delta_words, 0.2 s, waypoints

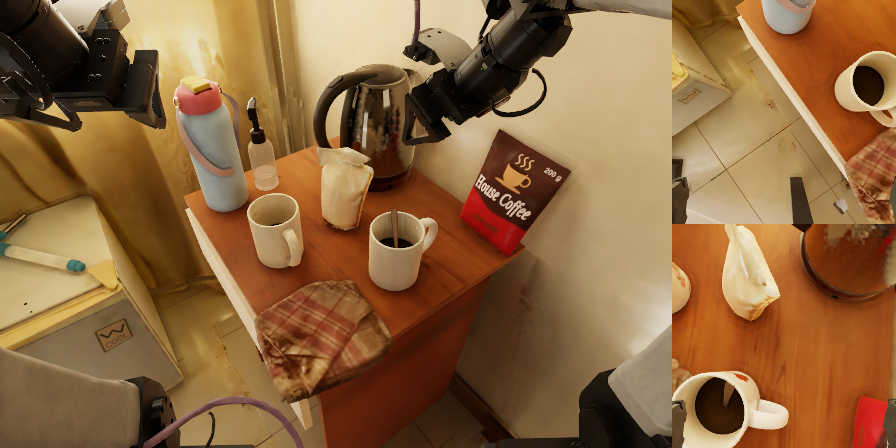R 123 277 479, -37 83 41, 75 1 66, 88. L -242 202 378, 1 88 47, 100 0 -1, 89. Camera 510, -2 69 72, 100 3 0

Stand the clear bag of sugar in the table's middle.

R right 5 up 7 near 2 cw 1 open 1 L right 0 tipaway 0 open 1
